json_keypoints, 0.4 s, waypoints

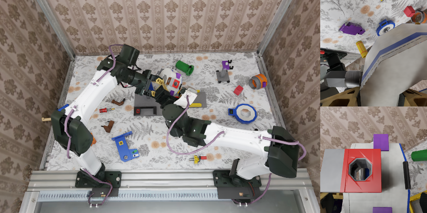R 284 -27 283, 99 7 -13, -2 -80 -60, 82. L 306 21 262, -2 -80 -60, 82 -36 45, 32. Camera -158 1 948, 49 3 -87, 0 -100 -3
{"right": {"points": [165.7, -35.1, 298.9, 285.7, 13.6, 314.2, 283.2, -67.8, 252.6]}, "left": {"points": [309.0, 117.0, 334.3, 327.2, 12.0, 273.4, 285.1, 30.8, 250.3]}}

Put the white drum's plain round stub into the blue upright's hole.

{"right": {"points": [167.0, -35.1, 297.1, 287.1, 11.4, 311.4, 284.4, -66.5, 252.2]}, "left": {"points": [309.1, 116.9, 334.3, 314.2, 17.7, 266.3, 297.9, 25.0, 257.3]}}
